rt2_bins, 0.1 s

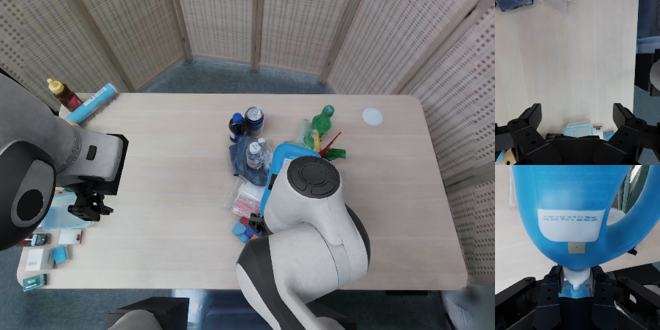R 264 -96 179, -13 6 -99, -22 -98 -3, 29. L 332 243 308, 0 -1 -100, -100 2 0, 85. Camera 194 -30 839, 35 1 -94, 4 -100 1

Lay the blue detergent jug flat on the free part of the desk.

0 128 128 128 128 128 128 254 128 128 128 128 128 128 0
